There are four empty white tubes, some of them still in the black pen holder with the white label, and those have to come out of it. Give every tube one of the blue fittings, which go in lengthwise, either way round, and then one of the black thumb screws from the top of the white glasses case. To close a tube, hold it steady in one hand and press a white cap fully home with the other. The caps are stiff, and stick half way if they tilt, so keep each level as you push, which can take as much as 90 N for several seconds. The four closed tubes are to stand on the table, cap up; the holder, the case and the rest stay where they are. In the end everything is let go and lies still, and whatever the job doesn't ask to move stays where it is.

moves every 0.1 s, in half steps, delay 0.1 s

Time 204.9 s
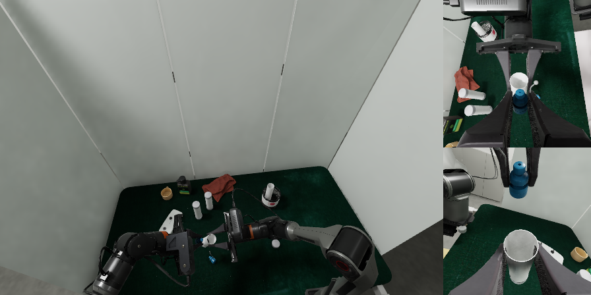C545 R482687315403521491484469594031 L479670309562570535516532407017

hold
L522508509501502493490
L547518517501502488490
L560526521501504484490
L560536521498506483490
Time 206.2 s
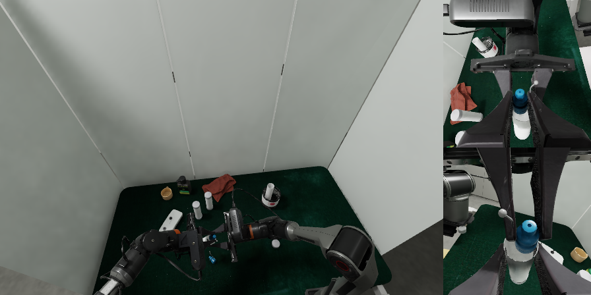C545 R482687315403521491484469594031 L489676314572560534518532407017

L499516498
L499512498
L500508500498500501518
L500504500498500501518
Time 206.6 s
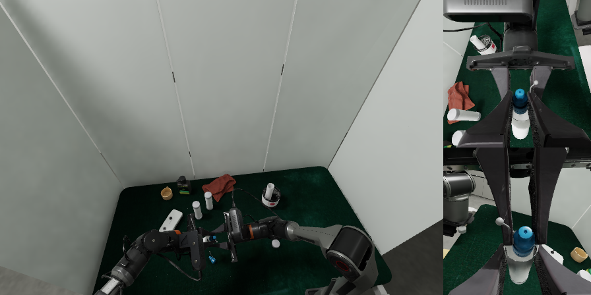C545 R482687315403521491484469594031 L489678314572561533517531406019

L500500500498500501514
hold
hold
hold
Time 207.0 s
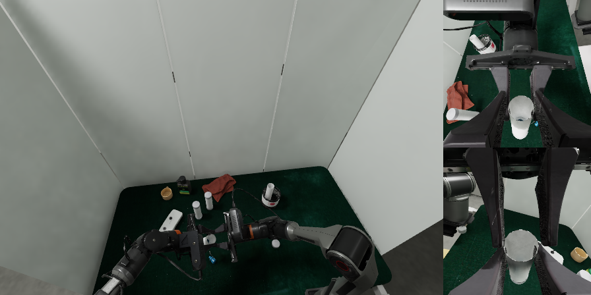C545 R482687315403521491484469594031 L489678314571562533518530406033

L476484501501496502500
L453470504500492504500
L438474523500486509500
L433484536501480511500
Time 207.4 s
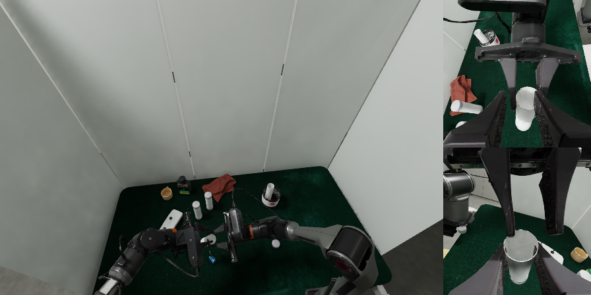C545 R482687315403521491484469594031 L483677317568564536522529407033

L437496543501478511500
L438506550497478513490
L440516553493478513490
L440520555491480513495
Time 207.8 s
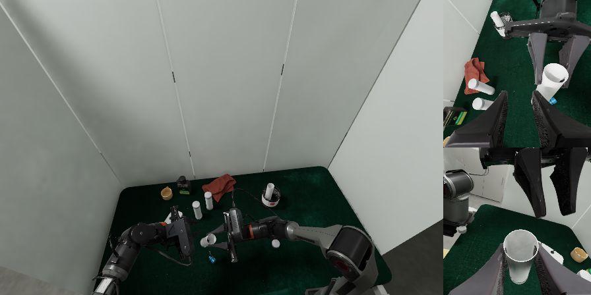C545 R482687315403521491484469594031 L474677324560567544532531410026

L441530552488480513500
L441534552487482514500
L444534549486484512500
L445538550486486512500
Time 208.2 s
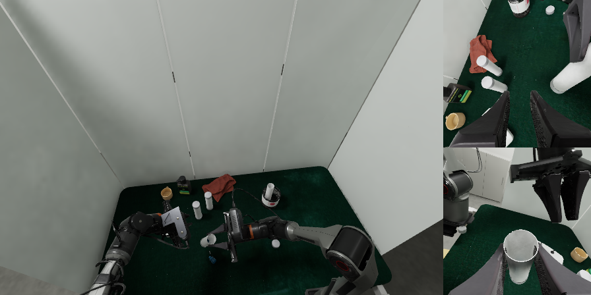C545 R482687315403521491484469594031 L463683334548575544541525412024

L446542548483486511500
L448544547483488511500
L449546546482488509500
L449550546482490509500
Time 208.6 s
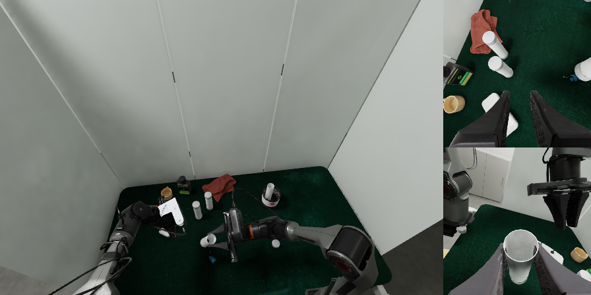C545 R482687315403521491484469594031 L454692342541582540547518414024

L451550545484490508500
L451552545484492508500
L453554544484492508500
L455554543484494508500
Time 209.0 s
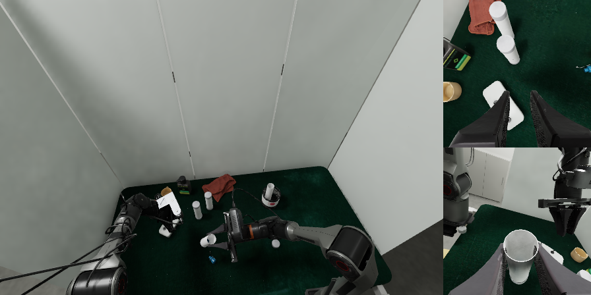C545 R482687315403521491484469594031 L448700348536587533551511415024

L454556541486494507500
L455556539486494507500
L458554537488494506500
L469536527492496506500
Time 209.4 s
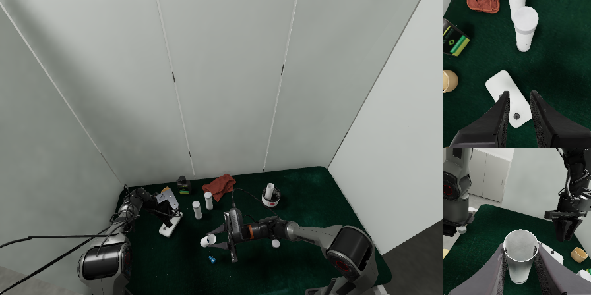C545 R482687315403521491484469594031 L441711354532591525554504416024

L475530522494498505500
L476526519496498505500
L478526518496498505500
L480522517
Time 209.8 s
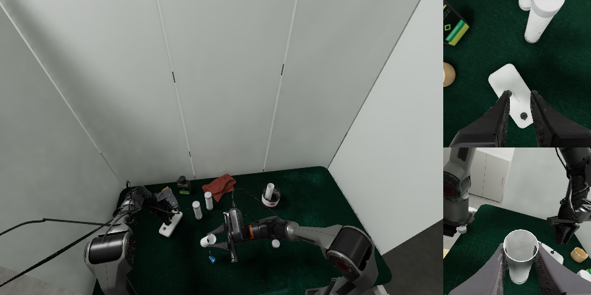C545 R482687315403521491484469594031 L436718357530593520556500417024

L483516515497500504500
L485512514
L486510512
L488510511499500503500
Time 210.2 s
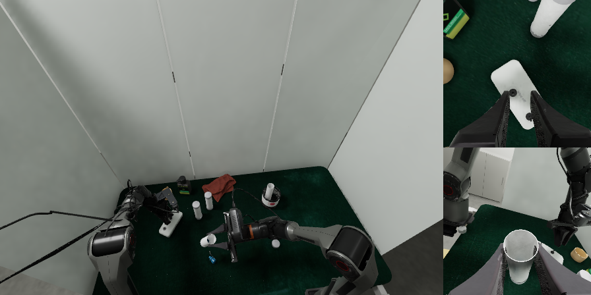C545 R482687315403521491484469594031 L434721359529594518556499417024

L488508511
L488508511
L491502509
L493498508
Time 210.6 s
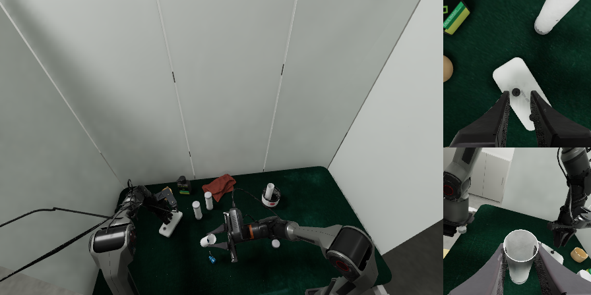C545 R482687315403521491484469594031 L433723360529594517557498418024

L495496507
L496494506
L496494505
L496494506
L496496505
L497496504
hold
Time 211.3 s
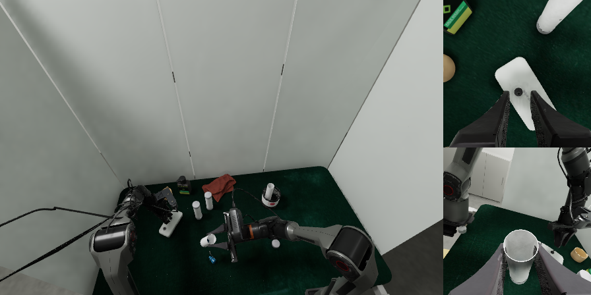C545 R482687315403521491484469594031 L433723360528594518557498418024

hold
hold
L500518500
L501540502
L500552500
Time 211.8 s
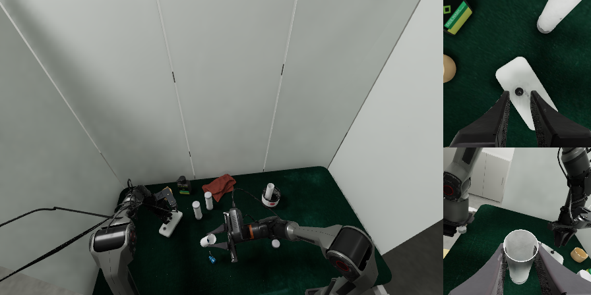C545 R482687315403521491484469594031 L432724361528594519556500417024

L504558494
L506548490495498498500
L506540490495498498500
L506526490495498498500
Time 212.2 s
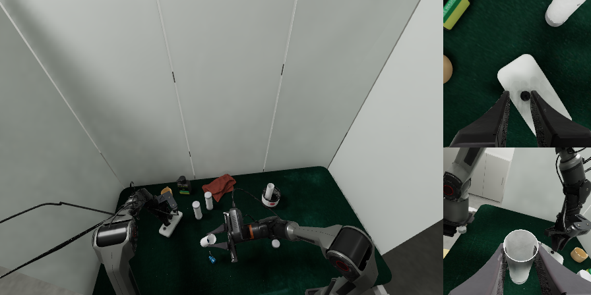C545 R482687315403521491484469594031 L431731362526594520556502417024

L509518491496498497500
L508512489495498496500
L510512488495498496500
L510512488495498496500
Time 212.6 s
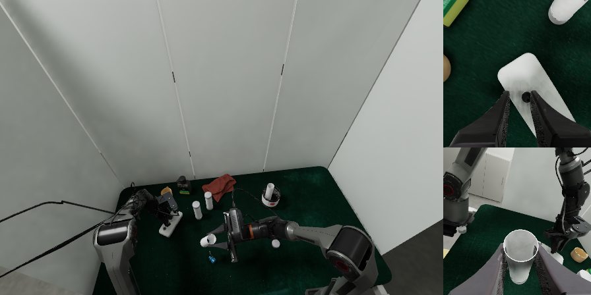C545 R482687315403521491484469594031 L431732362526594520556502417024

L510512488494498496500
L506508490496498497476
L504504494497500499476
L503502496499500498489
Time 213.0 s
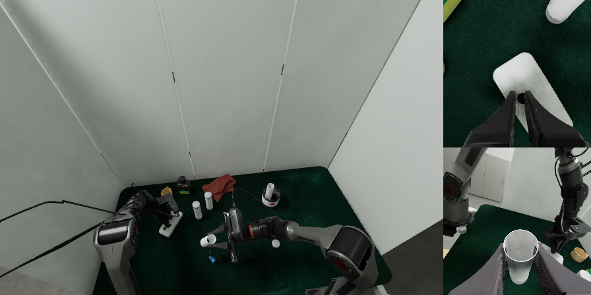C545 R482687315403521491484469594031 L432733361527594519557500418006

hold
hold
hold
L506472495
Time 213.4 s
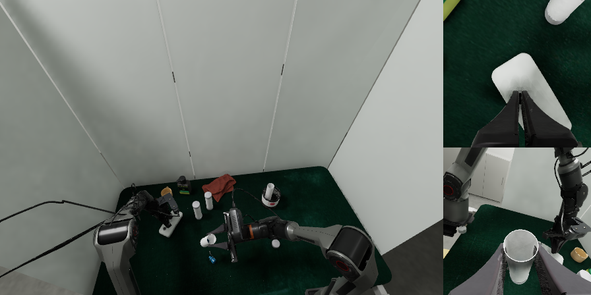C545 R482687315403521491484469594031 L432733361528594518557499418002

L512442492
L528416472501504502498
L545400457502508504498
L563400439505510506498
L570408426505510506498
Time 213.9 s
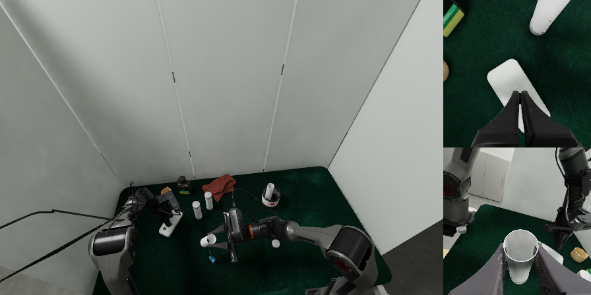C545 R482687315403521491484469594031 L437722357527594519555501417002

L572412421507512505498
L572412421509514504498
L572412421513516504498
L572412421517516503498
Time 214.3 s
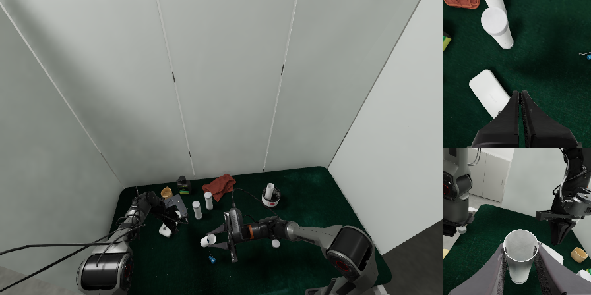C545 R482687315403521491484469594031 L451706343527594522548507413002

L572412421519518502498
L570412422521520501498
L570414422521522498498
L570414422522522495498
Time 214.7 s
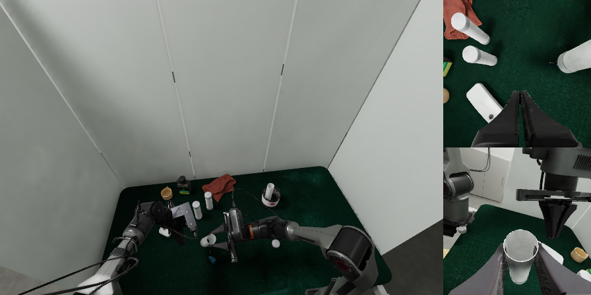C545 R482687315403521491484469594031 L462693332530591528539516409002

L570414422523524493498
L569414420522526491498
L566412419521528489498
L564408418522528486498
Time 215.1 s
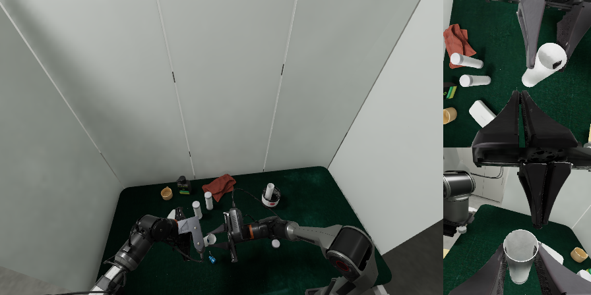C545 R482687315403521491484469594031 L474681318538587533525525406002

L541430448517518489498
L517456476511506495498
L503476496505500497498
L498482501
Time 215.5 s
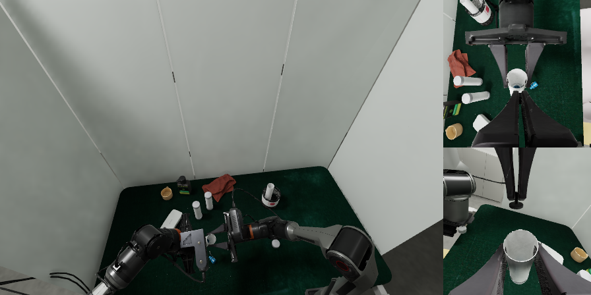C545 R482687315403521491484469594031 L481673310545583534516530406002

L499482503505500497498
L499482503505500497498
L499484503
L498490501
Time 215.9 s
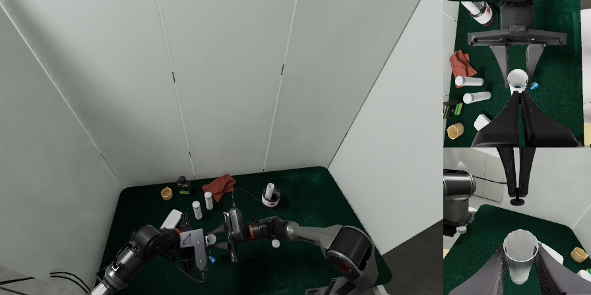C545 R482687315403521491484469594031 L481672310545582535516530406002

L498496501
hold
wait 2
L522510509
L545522518501500497498
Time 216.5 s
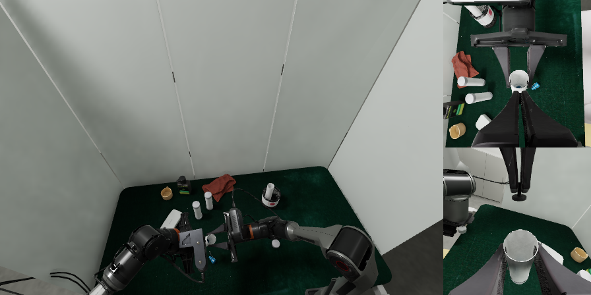C545 R482687315403521491484469594031 L481671310546582535516532406002

L550532524500500496498
L542540526499498494498
L522546520
L508544512
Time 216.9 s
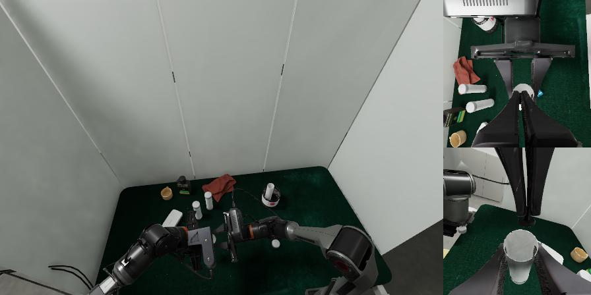C545 R482687315403521491484469594031 L487674313547580537517533407002

L505530506
L505522504
L504518503
L504516503
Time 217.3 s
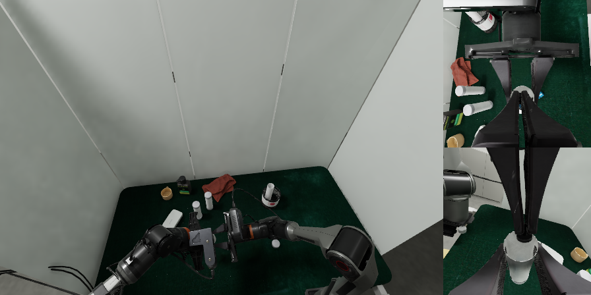C545 R482687315403521491484469594031 L487676314548580536516533407002

L504516503
L504516503
L504512503497500499518
L503508501497500499518
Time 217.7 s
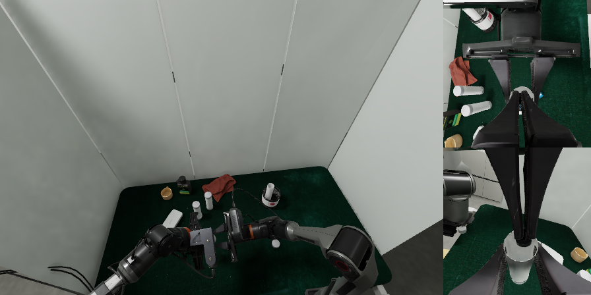C545 R482687315403521491484469594031 L487678314548580536517532407004

L500504500500500500512
hold
hold
hold
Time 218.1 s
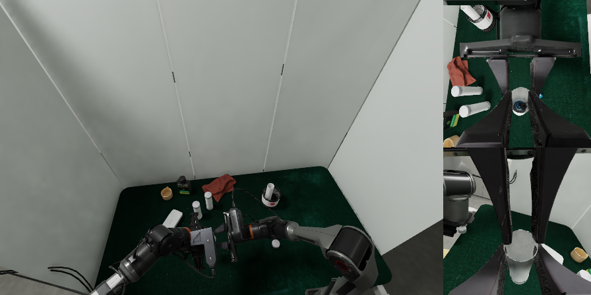C545 R482687315403521491484469594031 L488679314548580535517531406018

R522520511499502498490
R543538523498504496490
R542540521
R554542517495510491490 L514518511504496498500
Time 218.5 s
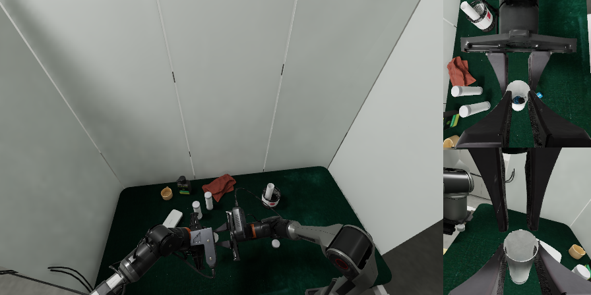C545 R486689317403521492486470594031 L488679314548580535517531406018

R565540517492514488490 L526536520508492498500
R573540516489518488490 L536546527510490497500
R579534518489520488490 L542550526512492494500
R582534519489522488490 L548550523513494491500
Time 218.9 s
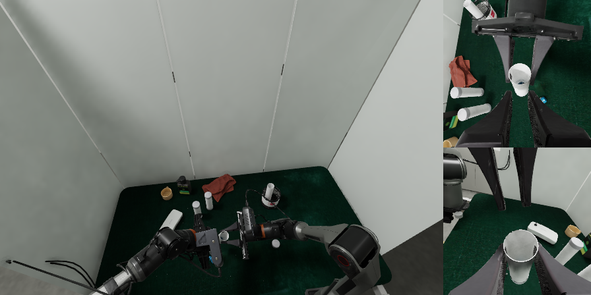C545 R495695321403526500493476597031 L491684317547578540521534408018

R576532517489522488490 L548546520512496489500
R578534516489526488490 L552548518512496487540
R581536517486528487490 L556550517511498486540
R573534516487526488490 L549544513509498487528
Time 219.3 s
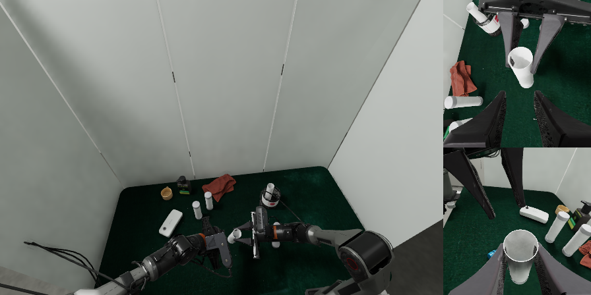C545 R508699325406531511506482598031 L498693320550573547526538412042

R568532515487524488490 L555546515507500483509
R564532512488522490490 L559550515504502478500
R564532512488524490490 L565556517503502476500
R548526507491518491490 L548540511502502481500
